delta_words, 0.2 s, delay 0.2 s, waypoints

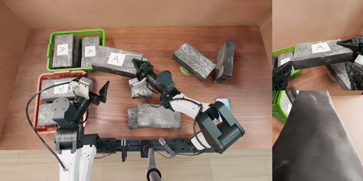R -20 679 349, -72 4 69, -2 -100 3, 48. L -170 592 238, 39 17 91, 92 0 -39, 88. Camera 913, -2 95 31, 100 2 0

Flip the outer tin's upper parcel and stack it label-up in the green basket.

R up 16 away 5 tipaway 2 tipleft 1 close 43 L right 4 down 11 near 2 tipnear 1 cw 1 close 1
